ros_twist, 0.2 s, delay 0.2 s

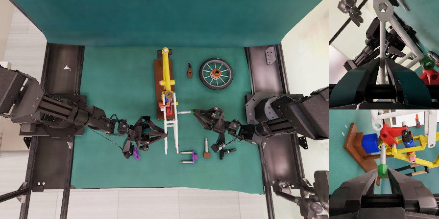R -3 -118 96, 43 89 -13, 20 4 98, 16. L -99 13 143, -12 -98 -19, 70 5 -71, 7. Camera -150 25 793, 22 -2 -97, 0 -100 2

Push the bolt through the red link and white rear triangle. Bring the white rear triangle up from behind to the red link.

right_twist: {linear: {x: 0.000, y: 0.000, z: 0.000}, angular: {x: 0.00, y: 0.00, z: 0.00}}
right_gripper: {position: 0.000}
left_twist: {linear: {x: 0.007, y: -0.002, z: -0.003}, angular: {x: 0.00, y: 0.00, z: 0.00}}
left_gripper: {position: 0.000}
